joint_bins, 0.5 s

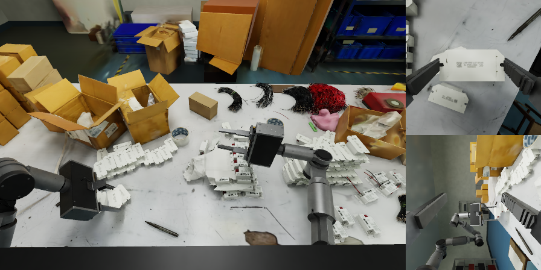R joints 124 -104 -55 -60 59 98 -6, 557 -63 234, 25 97 -1, 1 -1 -100, 76. L joints -90 -80 104 -135 -31 111 31, 420 300 88, 19 -38 -91, -89 -45 0, 80. Torso joints 647. Base. Head 0 48. Camera 144 1 716, 67 0 -74, -1 -100 0

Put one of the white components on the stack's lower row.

128 128 128 128 128 128 128 209 52 102 154 226 138 104 118 107 128 128 128 128 128 128
